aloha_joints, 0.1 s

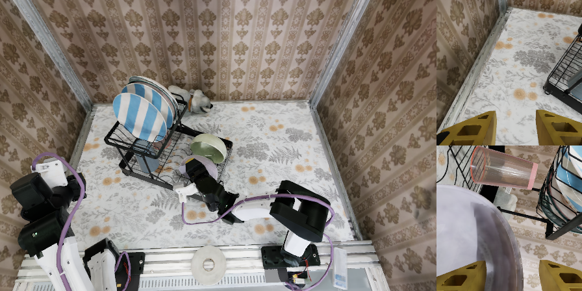R joints 61 96 38 47 34 -96, 295 34 162, 88 45 -16, 5 24 97, 39. L joints 32 34 54 -54 12 8, 197 385 270, 80 25 -55, 30 -95 0, 30. Camera -136 -34 924, 56 -3 -83, -4 -100 1
[0.560, 0.585, 0.945, -0.943, 0.209, 0.138, 0.31, 1.072, 1.671, 0.670, 0.819, 0.594, -1.674, 0.41]

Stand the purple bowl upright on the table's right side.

[0.560, 0.585, 0.945, -0.943, 0.209, 0.138, 0.31, 1.048, 1.706, 0.702, 0.857, 0.578, -1.680, 0.41]
